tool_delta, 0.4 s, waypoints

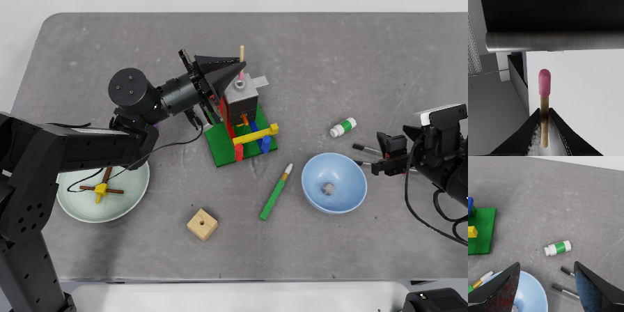R 272 493 297, -21 57 79, 97 0 26, 45. L 10 459 420, 89 -20 41, -42 2 91, 5. Camera 713, 0 89 46, 100 0 0

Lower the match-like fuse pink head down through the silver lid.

R500500500500500500501 L501503499499499502495
